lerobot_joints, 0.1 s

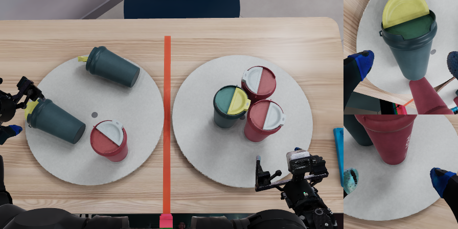R joints -44 41 8 94 33 13 8, 219 -267 116, 84 19 -50, 21 -98 -1, 90. L joints -25 -47 5 58 -68 29 76, 313 344 127, 24 -20 -95, 74 -60 31, 90. Camera 16 -22 964, 34 2 -94, 2 -100 -1
{"right_j1.pos": -43.9, "right_j2.pos": 40.6, "right_j3.pos": 8.3, "right_j4.pos": 93.8, "right_j5.pos": 33.0, "right_j6.pos": 12.7, "right_j7.pos": 8.4, "right_grip.pos": 99, "left_j1.pos": -25.3, "left_j2.pos": -46.7, "left_j3.pos": 5.2, "left_j4.pos": 57.6, "left_j5.pos": -67.5, "left_j6.pos": 28.7, "left_j7.pos": 76.3, "left_grip.pos": 99}

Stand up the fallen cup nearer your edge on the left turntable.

{"right_j1.pos": -43.9, "right_j2.pos": 40.6, "right_j3.pos": 8.3, "right_j4.pos": 93.8, "right_j5.pos": 33.0, "right_j6.pos": 12.7, "right_j7.pos": 8.4, "right_grip.pos": 100, "left_j1.pos": -26.4, "left_j2.pos": -45.8, "left_j3.pos": 6.8, "left_j4.pos": 57.2, "left_j5.pos": -66.6, "left_j6.pos": 32.1, "left_j7.pos": 76.4, "left_grip.pos": 100}
